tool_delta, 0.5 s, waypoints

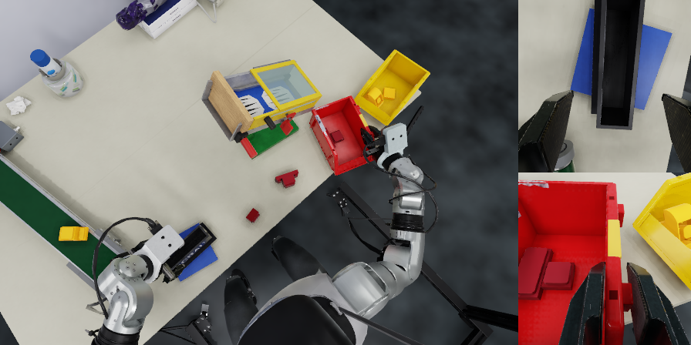R 274 756 317, -37 34 87, 93 4 38, 16. L -193 720 10, 25 94 23, 70 -1 -72, 65. Camera 823, 0 96 26, 100 0 0

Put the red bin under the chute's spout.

R513501542488500501484 L500500500500500500499
